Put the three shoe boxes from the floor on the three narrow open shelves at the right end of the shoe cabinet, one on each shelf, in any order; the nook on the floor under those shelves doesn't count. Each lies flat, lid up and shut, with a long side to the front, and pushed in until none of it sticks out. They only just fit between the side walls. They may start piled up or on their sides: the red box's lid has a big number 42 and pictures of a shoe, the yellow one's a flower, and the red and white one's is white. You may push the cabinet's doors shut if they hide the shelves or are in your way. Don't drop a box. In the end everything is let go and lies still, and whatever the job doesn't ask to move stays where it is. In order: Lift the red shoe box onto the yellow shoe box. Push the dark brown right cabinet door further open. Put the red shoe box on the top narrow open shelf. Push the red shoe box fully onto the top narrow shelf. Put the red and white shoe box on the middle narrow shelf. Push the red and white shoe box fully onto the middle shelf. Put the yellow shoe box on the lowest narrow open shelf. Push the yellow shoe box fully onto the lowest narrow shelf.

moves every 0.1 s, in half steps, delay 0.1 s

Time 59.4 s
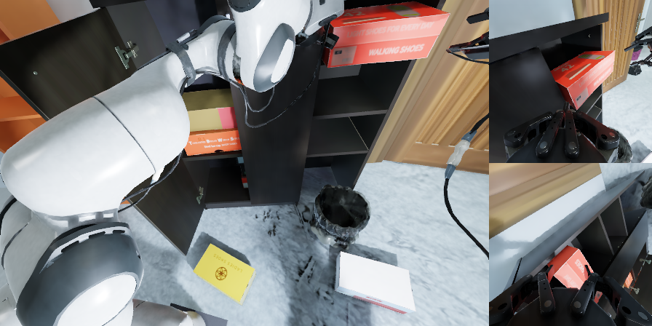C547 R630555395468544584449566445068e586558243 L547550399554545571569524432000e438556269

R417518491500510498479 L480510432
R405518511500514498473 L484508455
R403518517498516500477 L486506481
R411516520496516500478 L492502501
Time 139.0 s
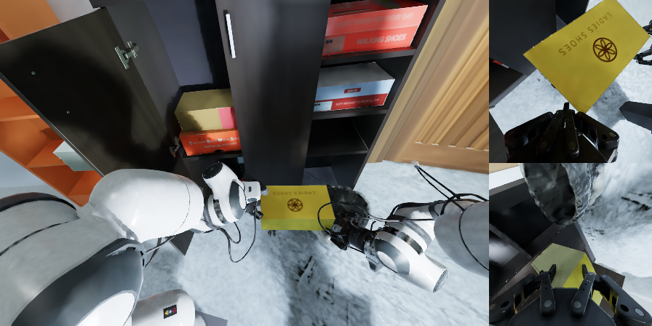C547 R565698345455553572453555431062e581559248 L493693349533594506566481427000e438555265

R445450491501484510500 L632436494510508479500
R455446494501486510500 L644430495514510479500
R441454493501486510500 L630438490510510481500
R449450497501486510500 L638432491512510479500
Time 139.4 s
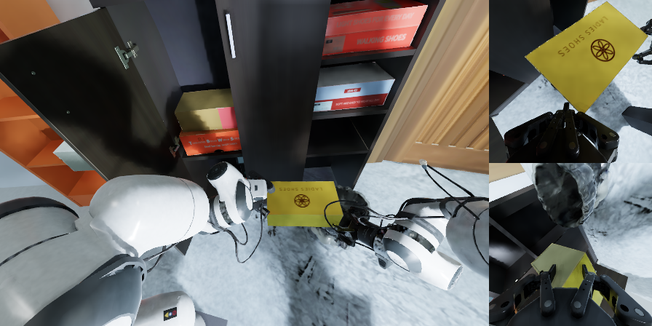C547 R571694346457553573452555432062e580558243 L500689351536593513564485425000e440555262

R462442501501486508500 L652424492516512478500
R454448500501486508500 L642430489514512479500
R440456501503484508500 L627440484508510481500
R446452505503486510500 L635436486510512479500
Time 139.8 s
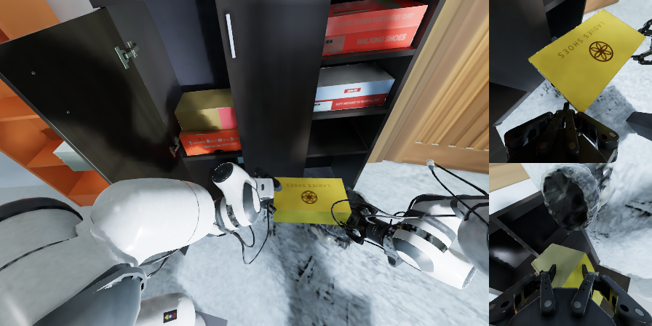C547 R578690347459554574451555432062e578556240 L507684353538590519563490423000e440555261

R455448508501486510500 L644428489514512479500
R451452509501486510500 L639434485510512479500
R463442513503488508500 L653428484512514477500
R447450513503486510500 L637440480508512479500
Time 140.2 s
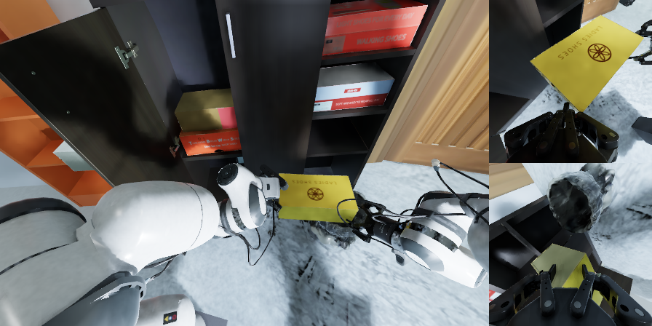C547 R583687347460554574450555433062e577556238 L512680355540588526561495421000e441555260

R459444516501486510500 L649434482512514477500
R447452513501486510500 L637446480506512477500
R455448516501486508500 L645444481508514477500
R468440519503488508500 L657438484510516475500
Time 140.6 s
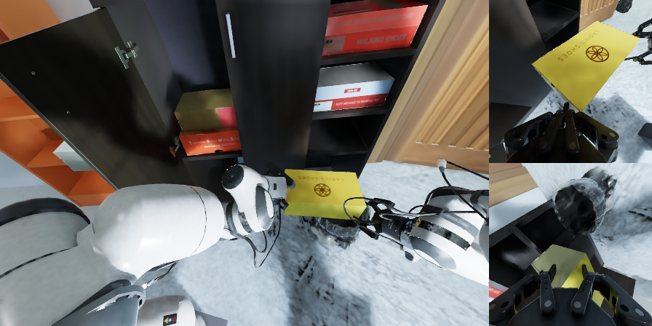C547 R589683348462555575449555434062e577555236 L518675357542585532559501420000e441555260

R457446518503486508500 L645446481508514477500
R468440521503488508500 L657440482510516475500
R449450517503486510500 L639452477504514478500
R454448520501486510500 L643450477506516477500
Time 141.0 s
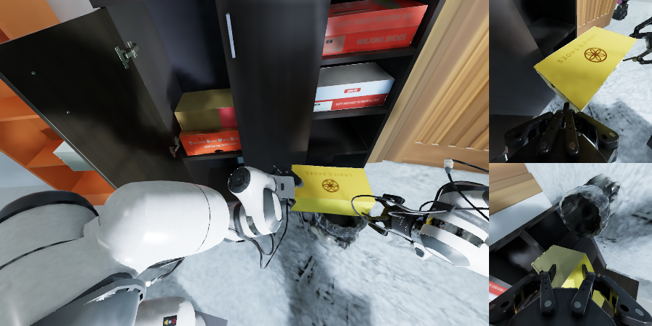C547 R597679349464555575448556435062e577555234 L526671359545580538558506418000e441556263

R466440523501488510500 L655442480510518475500
R456446522501488510500 L642448475506516477500
R468438525503488508500 L655442478508516475500
R450450523503486510500 L636454474502516478500
